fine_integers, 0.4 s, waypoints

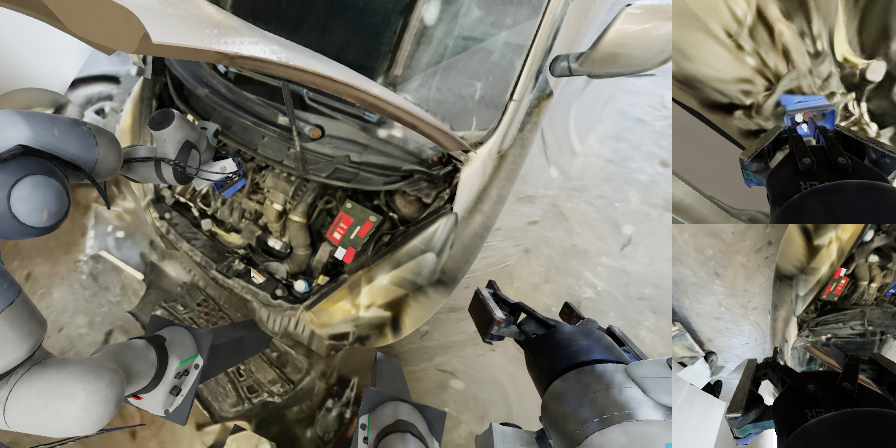R 345 -362 1204, 48 2 -88, 3 100 3, 88. L 552 400 687, -1 -1 -100, -67 75 0, 27. Camera 305 -181 1631, 17 18 -97, 26 -96 -13
34536,-36240,120448,504,26401,352,8754,55167,39953,68668,11157,-29203,103,2717

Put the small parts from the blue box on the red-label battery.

34536,-36240,120449,505,26401,352,8755,55986,41270,63096,10828,-29451,45,2716
